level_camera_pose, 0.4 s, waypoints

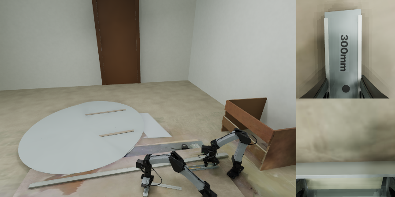R 589 1175 1094, 1 100 -1, 99 0 12, 87. L -10 1181 879, -6 93 -37, -98 1 18, 34. Camera 1242, 0 40 92, 100 0 0
R647794524501600499599500512087 L497795470494593463402501518034

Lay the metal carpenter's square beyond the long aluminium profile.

R654777526499600499599501517087 L499786470496593463402503519024
